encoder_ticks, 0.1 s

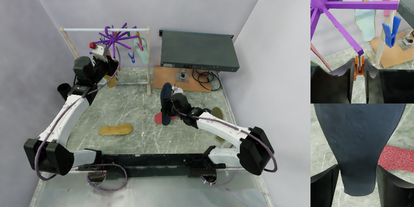R joints 40 74 44 -10 11 28, 281 -86 128, 70 35 -63, 23 -94 -26, 58. L joints -10 75 67 5 15 0, 426 187 359, 91 -42 -4, -42 -91 2, 14. Camera -123 6 856, 52 -3 -85, -2 -100 2
2508,2889,2545,1938,2172,2370,58,1935,2900,2814,2103,2219,2046,14

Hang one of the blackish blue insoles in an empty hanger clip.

2559,2944,2545,2114,2195,2317,17,1931,2897,2814,2114,2209,2048,0
